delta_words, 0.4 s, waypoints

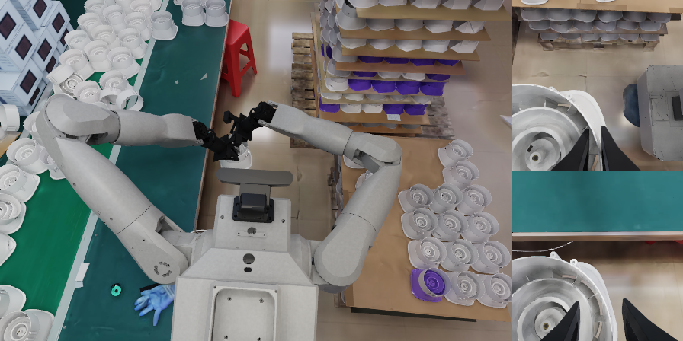R -91 1065 758, -65 76 4, 6 0 100, 35. L -72 1069 653, 65 76 -4, -6 -1 -100, 10. Camera 1496, 1 87 49, 100 -1 0

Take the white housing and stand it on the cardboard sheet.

R left 1 down 6 away 1 tipaway 0 close 35 L right 0 tipaway 0 close 10
